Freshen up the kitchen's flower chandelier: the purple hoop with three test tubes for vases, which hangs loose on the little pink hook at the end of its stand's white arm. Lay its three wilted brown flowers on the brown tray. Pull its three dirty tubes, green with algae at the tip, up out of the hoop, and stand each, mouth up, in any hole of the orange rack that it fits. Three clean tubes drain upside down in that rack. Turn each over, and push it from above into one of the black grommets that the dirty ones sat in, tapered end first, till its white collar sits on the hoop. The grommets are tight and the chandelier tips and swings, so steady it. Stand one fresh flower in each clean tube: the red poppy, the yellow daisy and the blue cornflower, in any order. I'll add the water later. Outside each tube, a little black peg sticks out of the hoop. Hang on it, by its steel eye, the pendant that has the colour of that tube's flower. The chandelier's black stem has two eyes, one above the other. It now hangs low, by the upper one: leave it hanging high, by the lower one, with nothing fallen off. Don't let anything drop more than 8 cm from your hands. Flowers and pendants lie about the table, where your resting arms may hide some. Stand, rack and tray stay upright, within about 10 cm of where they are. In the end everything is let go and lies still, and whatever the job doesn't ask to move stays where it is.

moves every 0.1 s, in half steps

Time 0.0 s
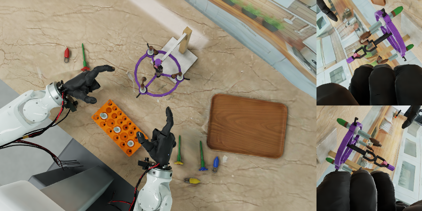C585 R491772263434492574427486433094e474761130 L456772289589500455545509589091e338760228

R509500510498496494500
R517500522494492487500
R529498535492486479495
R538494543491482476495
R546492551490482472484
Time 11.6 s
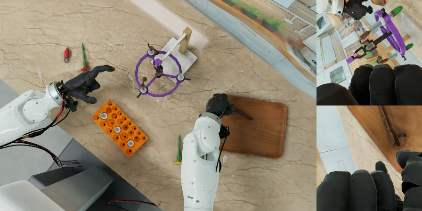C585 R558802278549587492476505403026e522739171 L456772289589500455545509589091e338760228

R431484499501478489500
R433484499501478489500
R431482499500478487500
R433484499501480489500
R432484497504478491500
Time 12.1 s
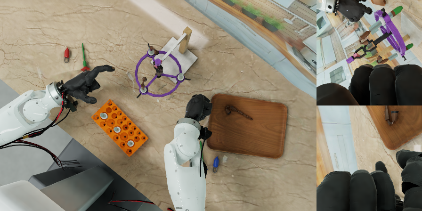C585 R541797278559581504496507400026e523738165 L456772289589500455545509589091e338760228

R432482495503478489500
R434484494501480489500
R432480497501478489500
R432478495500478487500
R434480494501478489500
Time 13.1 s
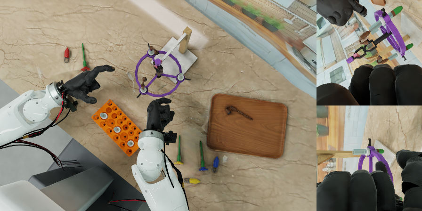C585 R508786277568566531536506407026e524737161 L456772289589500455545509589091e338760228

R433472505501478489500
R432470509503478489500
R431468514503478489500e492510517
R430468516501478489500e492512521
R457480510501488496500
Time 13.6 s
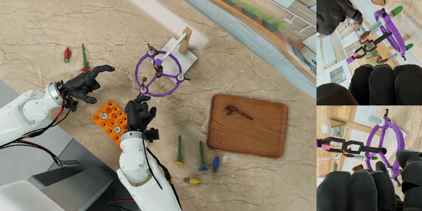C585 R492780280568559544553503415026e523738164 L456772289589500455545509589091e338760228

R463482515503488495500
R460482520502486493500
R458482520502486493500
R468484518502488493500
R475488514501490496500
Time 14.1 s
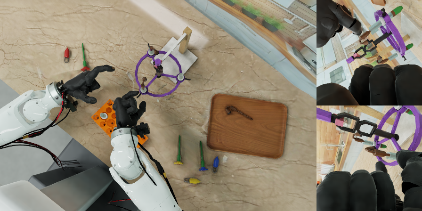C585 R483776284565555552562501421026e522738169 L456772289589500455545509589091e338760228

R488492508499494498500
R495496512499494496500
R496500516501494496500
R499500517501494496500
R498502515501494496500
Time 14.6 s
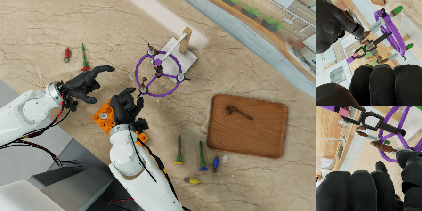C585 R481776287564553556566499425026e522738172 L456772289589500455545509589091e338760228

R498498515501496496500
R496500514501496498500
R497500511501496498500
R502500506
R501498504
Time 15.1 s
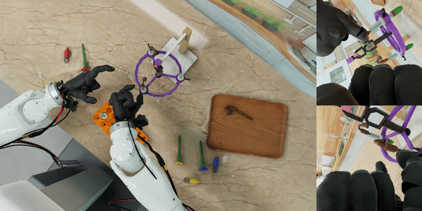C585 R480777289563552558568498427026e522738174 L456772289589500455545509589091e338760228

R501498502
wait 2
R509502508
R517506514499500498500
R518508513
R511504509
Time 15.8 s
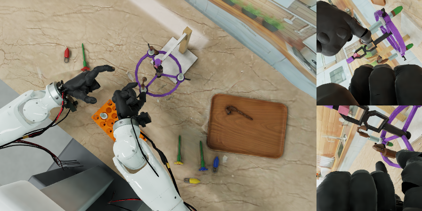C585 R483778291564551558568498427026e522737175 L456772289589500455545509589091e338760228

R509506508
R509506508
R510506507
R509506510
R509506510
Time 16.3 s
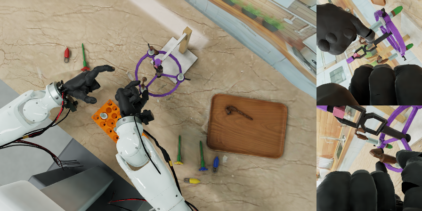C585 R485779293564551558568498427026e522737176 L456772289589500455545509589091e338760228

R506504505
hold
hold
hold
R500500500499500498473
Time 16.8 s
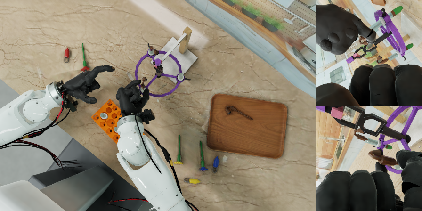C585 R485780294564551558568498427018e522737176 L456772289589500455545509589091e338760228

R500500500499500498473
R500500500500500500493
R500500500500500500493
R500500500500500500493
R502500499
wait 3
R500486500
R498472501
R499446502
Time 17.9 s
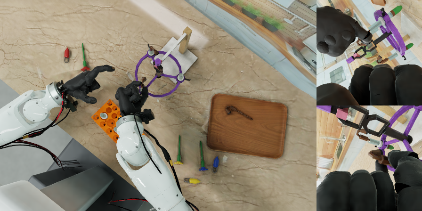C585 R485777293564552557568497427010e523736176 L456772289589500455545509589091e338760228

R499428502
R499414502
R499410502
R516430497503508510493
R533450492502518520493
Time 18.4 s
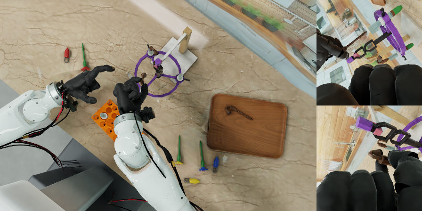C585 R487759293563555555565500424010e525732176 L456772289589500455545509589091e338760228

R551484483499522525493
R557504479500522527493
R564520475500524527493
R566526477500524527493
R568532476498524528493
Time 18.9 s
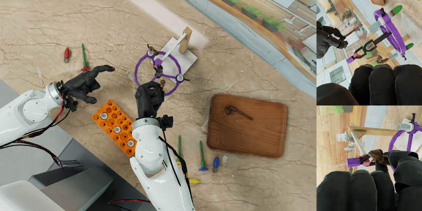C585 R501762288557571542547514413010e526733166 L456772289589500455545509589091e338760228

R567534474498522528493
R545522483498514515493
R545522483498514515493
R553526481500518523493
R547522484498516515493e493508477
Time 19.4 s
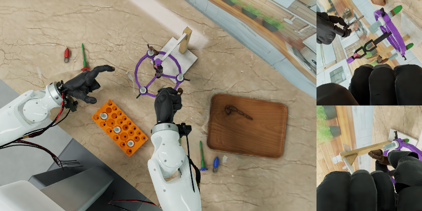C585 R514768283548581534531521407010e526733159 L456772289589500455545509589091e338760228

R545524483499516517493e492510479
R551530481499518525493
R545524483498514515493
R545522483498516515493
R551528481498518523493
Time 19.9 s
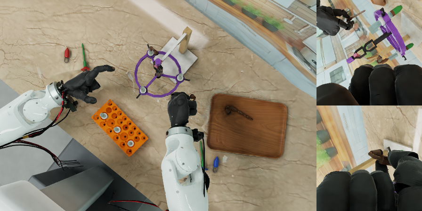C585 R524774280537589528514524404010e525734154 L456772289589500455545509589091e338760228

R545522483498514515493
R547522482498516515493
R553526481500520523493
R547522482498514515493
R545522483499514517493
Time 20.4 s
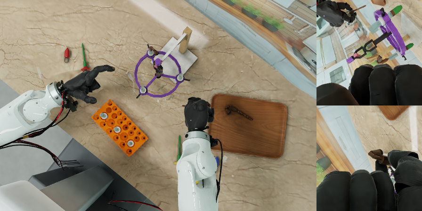C585 R535779275526594523497524403010e524734151 L456772289589500455545509589091e338760228

R553528481498518523493
R547522482498516515493
R543522483499514517493
R551528481500518523493
R545522483498514515493
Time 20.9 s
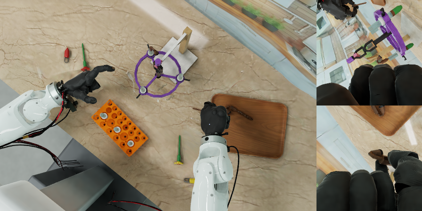C585 R547786271512597519479521405010e524734150 L456772289589500455545509589091e338760228

R542522486499514517493
R551526483500518523493
R544520485498514515493
R541522484499514517493
R549528484501518525493
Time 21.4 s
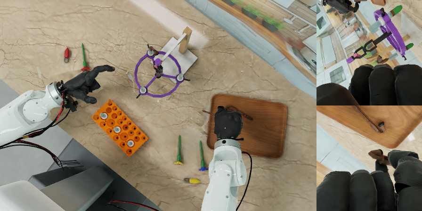C585 R558792267497598518464516408010e524735152 L456772289589500455545509589091e338760228

R544522485498514515493
R540522486498514515493
R546530487500518523493
R542524486501516516493
R536528489501514516493
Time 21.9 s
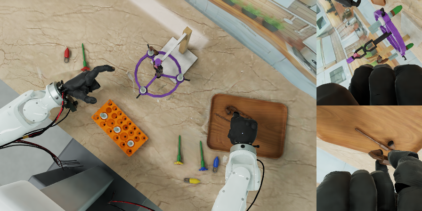C585 R568799263484597519449508414010e523737156 L456772289589500455545509589091e338760228

R537536491500514521493
R534534488499514517493
R522528496501510510493
R512530499500506508493
R506532498500506508493
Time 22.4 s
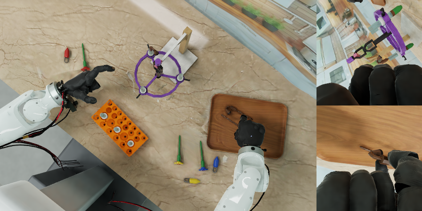C585 R575807261475595520441502419010e522739162 L456772289589500455545509589091e338760228

R504526501500504506493
R501522502
R499516502
R496516501
R496516501
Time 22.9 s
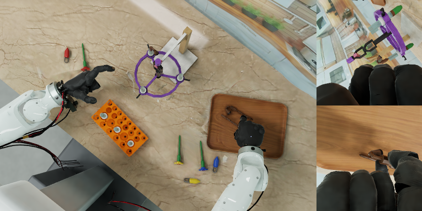C585 R575812261473594521440500420010e521740165 L456772289589500455545509589091e338760228

R496516501
R496516501
R498510501
R498504501
hold
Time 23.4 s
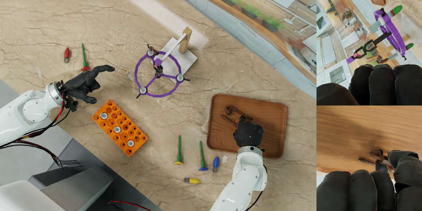C585 R575814261473594520440500420010e521741167 L456772289589500455545509589091e338760228

hold
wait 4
R498500501500500500521
R500500500500500500521
R500500500500500500513
hold
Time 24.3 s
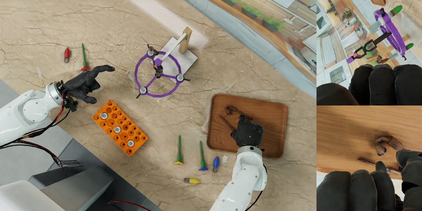C585 R575814261473594520440500420026e521741167 L456772289589500455545509589091e338760228

hold
hold
hold
R502478499 L494516508500500500469
R503456497 L490532515500500500469
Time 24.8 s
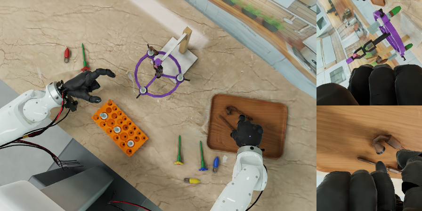C585 R575812261472594520440499420026e521740166 L455774289589500455545509589065e339760228

R483448507497496490500 L488540522500500500465
R456454515493490481500 L488538522500500500478
R449468519494488485500 L491530519500498500493
R447480518494490487500 L496514509
R439486518492490486500
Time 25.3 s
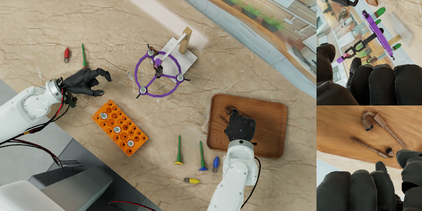C585 R565803264484598513446502416026e522739159 L453780293590500456544509589035e340761230

R426484526492488486500
R453490516495492491500
R453490516497492490500
R442488517494492485500
R424484524494488485500
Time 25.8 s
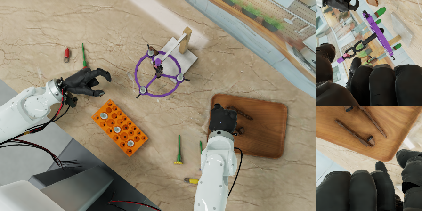C585 R551800269495600506452503412026e521740158 L453780293590500456544509589035e340761230

R449490517498492492500
R450488514498492492500
R444486514494492487500
R424480524496488487500
R451486516498492492500
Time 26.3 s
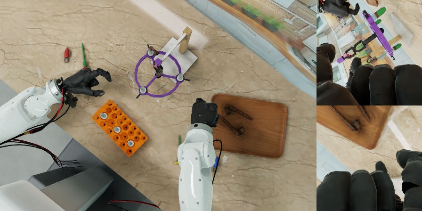C585 R537796273505600502460504409026e521741160 L453780293590500456544509589035e340761230

R453484516498492492500
R444480516496492487500
R424474524498488486500
R451482516500490492500
R453482518500492492500
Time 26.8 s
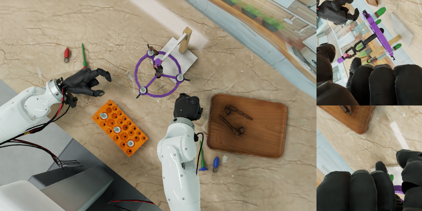C585 R525792277515599500466505406026e520742164 L453780293590500456544509589035e340761230

R445478520498490486500
R425472528498486486500
R453482518498492492500
R454480520499492490500
R447476524497490484500
